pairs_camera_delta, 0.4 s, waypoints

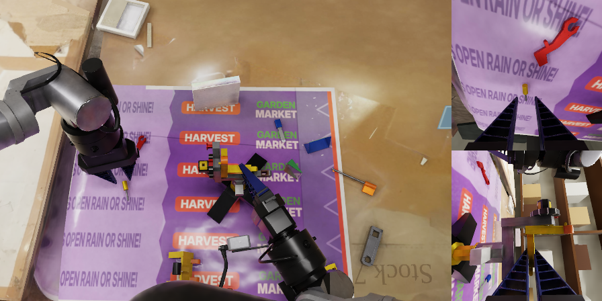R 33 38 743, -57 -77 28, 1 -34 -94, 11. L -240 64 851, 5 52 85, 97 -24 9, 31. Camera 862, 0 -34 -94

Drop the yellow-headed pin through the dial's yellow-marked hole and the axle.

R: position x=+0 y=+0 z=+0 rotation rx=+0.0 ry=+0.0 rz=+0.0 grip=-11 | L: position x=-1 y=+15 z=+23 rotation rx=-0.5 ry=-0.4 rz=-0.4 grip=+1
